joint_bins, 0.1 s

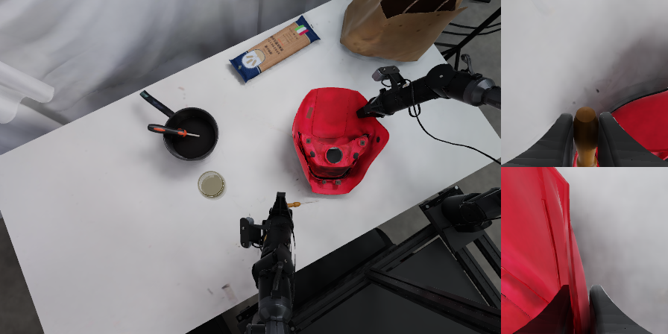R joints -5 105 -54 48 41 -32, 356 -222 71, 25 46 -85, -8 -87 -49, 8. L joints -33 77 -26 -45 12 -47, 234 122 104, 42 -43 -80, 71 -39 58, 14. Camera 233 214 896, 17 -9 -98, -49 -87 0

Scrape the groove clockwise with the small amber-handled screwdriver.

128 128 128 128 128 128 0 125 128 126 135 128 133 0
